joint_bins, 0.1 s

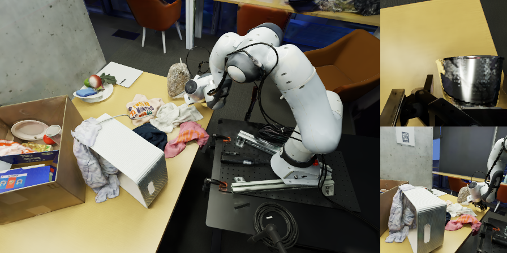R joints -13 47 -22 -114 -55 155 -47, 442 -404 28, -18 -57 -80, -95 32 -1, 89. Camera 344 528 980, 13 -59 -79, -98 -22 0

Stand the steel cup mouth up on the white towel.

98 126 153 129 150 126 94 255
